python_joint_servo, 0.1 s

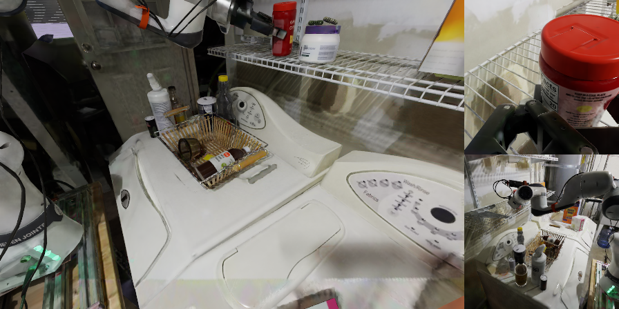R joints 43 23 -48 -92 -59 144 -83, 800 -74 377, 63 -67 -39, -75 -65 -10, 65. Camera 274 -544 437, 44 66 -60, 81 -58 -4
arm.servo_j([0.750, 0.407, -0.831, -1.601, -1.035, 2.507, -1.442])
arm.gripper.move(0.065)

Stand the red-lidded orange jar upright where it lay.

arm.servo_j([0.763, 0.379, -0.838, -1.623, -1.074, 2.476, -1.492])
arm.gripper.move(0.024)
